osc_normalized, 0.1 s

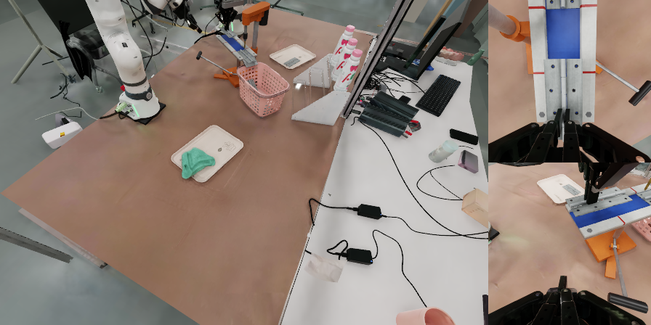R 13 23 217, 54 36 -76, 57 -82 1, 0. L 173 70 254, 1 0 -100, -56 -83 0, 7. Camera 845 -1154 858, -22 54 -81, 90 44 5

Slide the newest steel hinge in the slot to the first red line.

[-0.006, 0.018, 0.011, 0.012, -0.011, -0.005, 1.00, -0.001, 0.003, 0.001, 0.000, 0.000, 0.000, 1.00]
